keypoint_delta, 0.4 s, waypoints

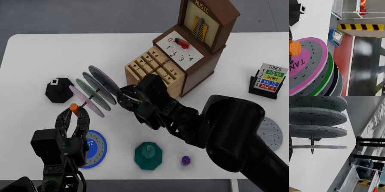R -68 650 326, -65 49 58, 63 -6 77, 4. L -190 650 273, -6 37 93, 99 -6 9, 20. Camera 858, -1 90 44, 100 1 0

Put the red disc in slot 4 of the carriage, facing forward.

R526490530501502499494501493 L500500500480501498520499502
